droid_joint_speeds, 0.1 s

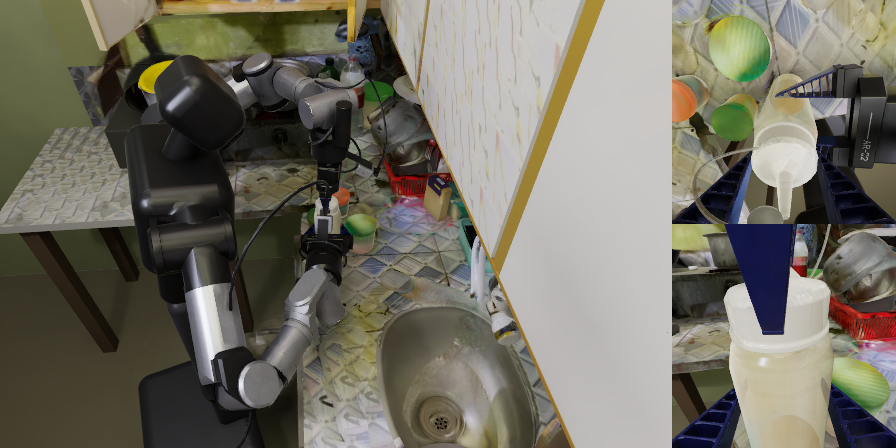R joints -2 -58 19 -129 65 -27 21, 327 -47 137, 40 91 -12, 91 -41 0, 69. L joints -117 31 -69 -79 109 98 39, 329 -46 215, 1 -1 -100, -47 -88 0, 60. Camera 14 -867 986, 27 67 -69, 92 -38 -1

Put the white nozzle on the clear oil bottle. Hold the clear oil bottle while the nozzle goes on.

[0.00, 0.00, 0.00, 0.00, 0.00, 0.00, 0.00, 0.38, 0.02, -0.08, 0.08, 0.03, -0.11, 0.09, 1.13, 0.82]
